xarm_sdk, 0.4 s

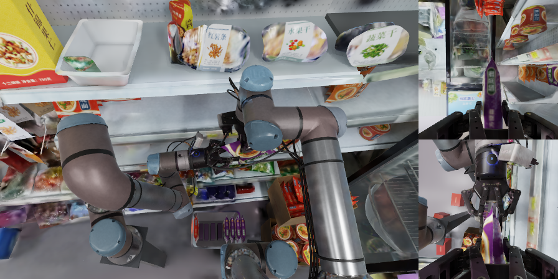R 324 -132 1364, 1 -4 -100, 97 24 0, 40. L 319 -116 1300, 24 -97 5, 97 24 0, 38. Camera -89 -44 2042, 52 4 -85, 11 -99 3
right.set_servo_cartesian([323.9, -132.0, 1363.8, 180.0, 2.4, 103.9])
right.set_gripper_position(386)
left.set_servo_cartesian([319.2, -116.3, 1300.3, -3.6, 87.1, -79.7])
left.set_gripper_position(367)

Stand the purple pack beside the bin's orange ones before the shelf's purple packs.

right.set_servo_cartesian([322.9, -129.7, 1364.0, 179.9, 2.6, 103.8])
right.set_gripper_position(0)
left.set_servo_cartesian([318.7, -116.3, 1300.4, -3.6, 87.1, -79.7])
left.set_gripper_position(3)
